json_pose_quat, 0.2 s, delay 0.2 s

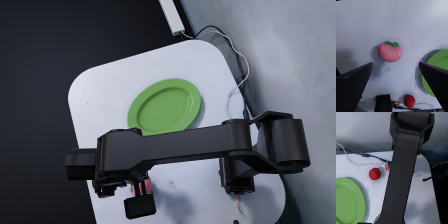R 232 -72 100, -3 1 -100, -12 -99 0, 85. Camera 199 45 798, -11 -33 -94, -95 32 0
{"arm": {"position": [0.232, -0.072, 0.100], "rotation": [0.002, -0.998, 0.059, 0.017], "gripper": 0.085}}

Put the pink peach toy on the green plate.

{"arm": {"position": [0.238, -0.060, 0.101], "rotation": [0.003, -0.996, 0.085, 0.017], "gripper": 0.086}}
